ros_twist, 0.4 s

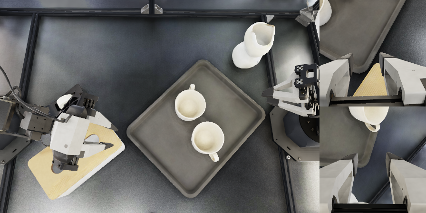R 35 -270 205, 13 72 -68, 24 64 73, 32. L -50 97 188, -6 -69 -72, -95 25 -16, 30. Camera -127 -1 691, 28 -3 -96, -1 -100 2

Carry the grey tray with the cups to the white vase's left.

right_twist: {linear: {x: 0.024, y: -0.046, z: -0.077}, angular: {x: -0.52, y: -0.36, z: 0.39}}
right_gripper: {position: 0.031}
left_twist: {linear: {x: -0.026, y: -0.034, z: -0.078}, angular: {x: 0.39, y: -0.28, z: -0.11}}
left_gripper: {position: 0.029}
